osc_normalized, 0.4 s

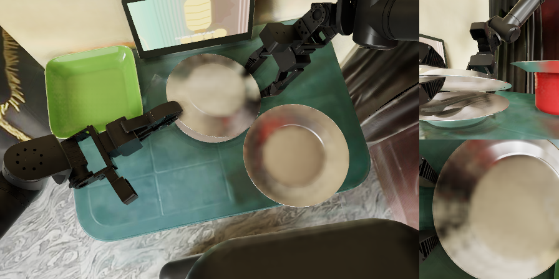R 470 -134 15, -13 56 -82, 97 22 0, 57. L 414 63 91, 33 -94 -1, 0 1 -100, 11. Camera 149 43 783, 26 -5 -96, -20 -98 0

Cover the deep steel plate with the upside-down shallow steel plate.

[0.000, 0.000, 0.000, 0.000, 0.000, 0.000, -0.22, -0.011, 0.020, -0.155, 0.422, 0.158, 0.004, 0.51]
